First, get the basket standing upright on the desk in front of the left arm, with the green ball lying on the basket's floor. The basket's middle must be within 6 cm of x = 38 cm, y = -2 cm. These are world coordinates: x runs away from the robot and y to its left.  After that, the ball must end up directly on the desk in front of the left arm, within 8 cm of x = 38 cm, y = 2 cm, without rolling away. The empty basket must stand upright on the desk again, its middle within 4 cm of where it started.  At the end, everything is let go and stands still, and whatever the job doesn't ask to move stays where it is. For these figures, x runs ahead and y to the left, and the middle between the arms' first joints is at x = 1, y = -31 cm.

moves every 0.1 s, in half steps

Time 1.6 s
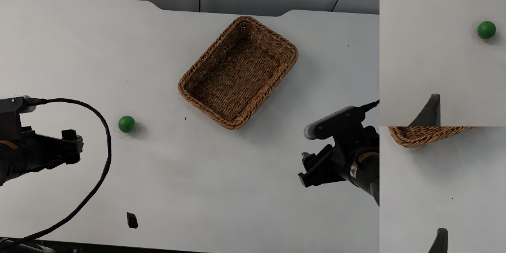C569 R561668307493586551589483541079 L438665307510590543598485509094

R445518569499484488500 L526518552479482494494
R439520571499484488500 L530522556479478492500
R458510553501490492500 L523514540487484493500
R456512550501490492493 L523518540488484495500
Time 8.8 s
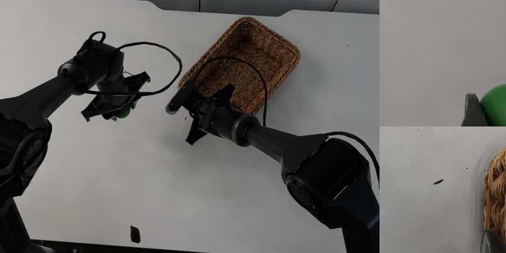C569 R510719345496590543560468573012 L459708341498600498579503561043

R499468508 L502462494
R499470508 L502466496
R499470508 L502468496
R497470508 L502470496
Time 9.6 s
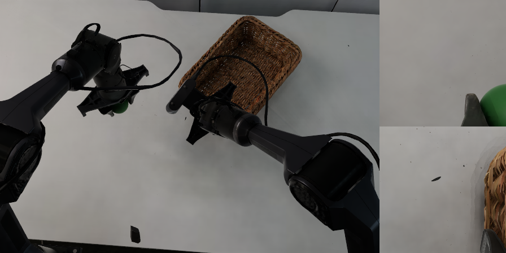C569 R510717344497590543560468573012 L459701341498600497579503561043

R497472510 L504484496
R495472510 L504486496
R495474510 L504488496
R497478510 L502490496
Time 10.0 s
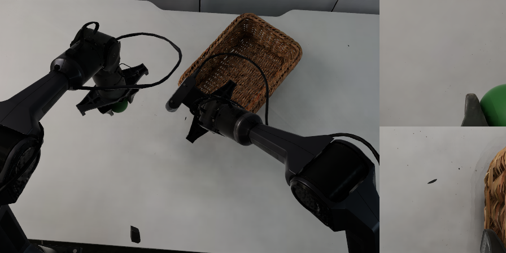C569 R510715345496590544560467573012 L459700341498600497579503561043

R498486506 L502494496
R500494502 L502498498
hold
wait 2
R475500488500488500490 L488500501
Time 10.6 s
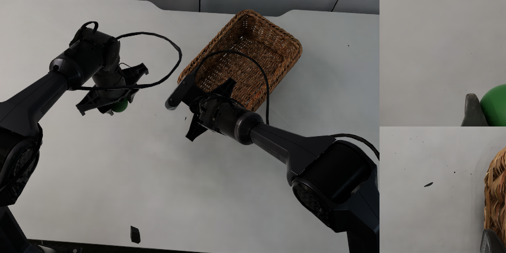C569 R510714346496590544560466573012 L459699341498600498579503561043

R452500474500478500490 L476500506
R427500460500468500490 L468502507
R412500453500462502490 L464502507
R416502456500466504490 L468502505
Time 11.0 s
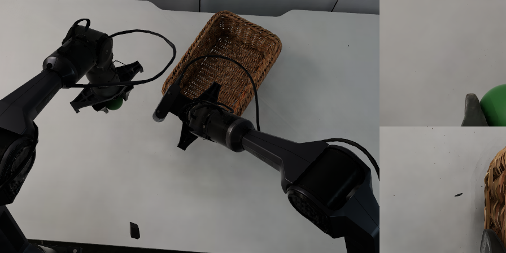C569 R501713340490590543547466581012 L456699342499600498579502561043

R416504458498466504490 L468504505
R416508456498464502490 L468506503
R422510458498466502490 L468506503
R420508456500466502490 L468506503
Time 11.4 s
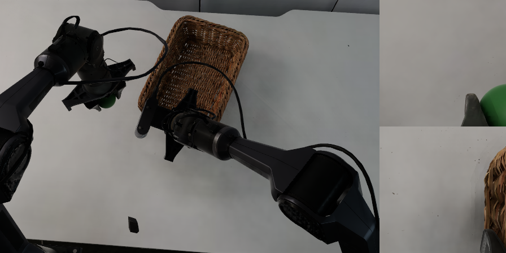C569 R489713334482590540532467589012 L452699343499600498579502561043

R416508454500464502490 L468506503
R420506458500466502490 L470504502
R418506456500466502490 L470506502
R418506454498466502490 L468506505
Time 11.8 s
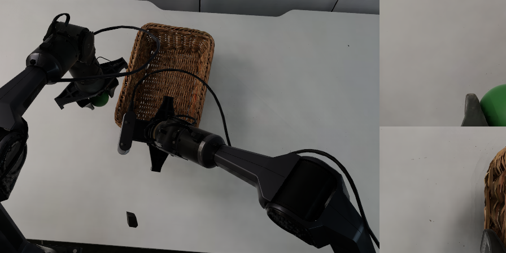C569 R477713328475590536515467593012 L448699344499600498579502561043

R424508456498468502490 L470508502
R422506454498466502490 L470510504
R420506452500464502490 L470512504
R424506456500468502490 L472514504
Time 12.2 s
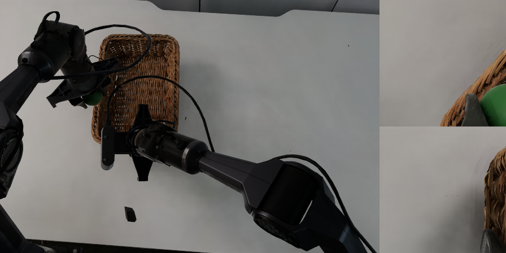C569 R466713322468590530498468595012 L444699345499600497579503561043

R422508454500466502490 L472518504
R420510452498466502490 L472522504
R426512456498468502490 L474524504
R428528457498470502490 L472536506
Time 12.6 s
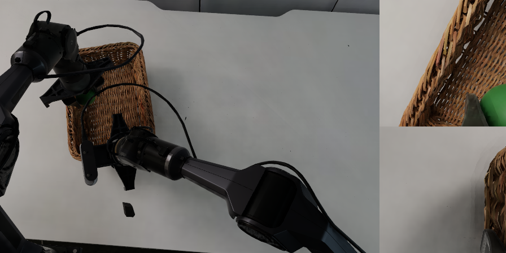C569 R454714316464590523481469593012 L440700345499600497579503561043

R433544459500472502490 L470550506
R452548472500482502490 L476574506
R470544480500490502490 L482592505
R483534491 L486594505
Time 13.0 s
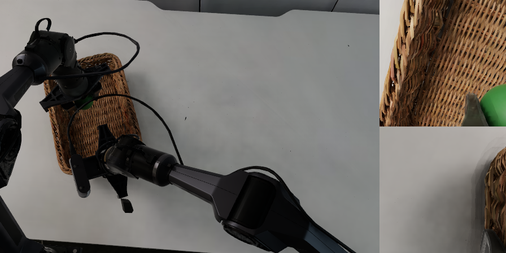C569 R448721312462591519471469591012 L437709346499600497579503561043

R488522495 L490598505
R492518495 L492598503
R493516492 L494576500
R494516494 L494562500
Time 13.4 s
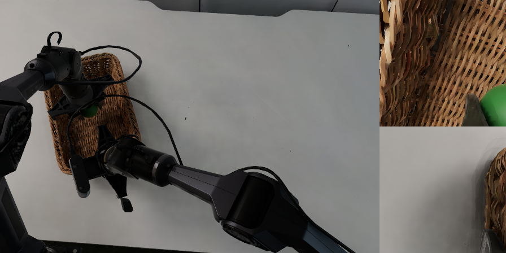C569 R448721312462590520471468590012 L437721346499600497580503560043

R494516494 L494552500
R494516494498500502539 L494540498
R496514494498500502539 L494528496
R497510492498502500530 L494518494
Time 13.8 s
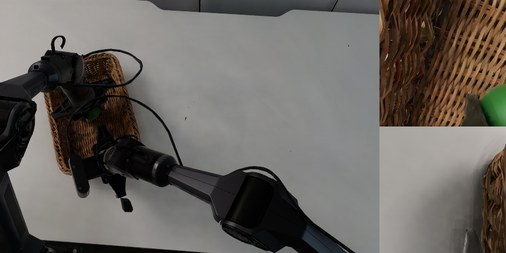C569 R447722312460589520471467590043 L437725346499600497580503560043

R501510492496502498511 L494516496
R504512494 L492516495
R506508496 L492516495
R504504498 L494514496
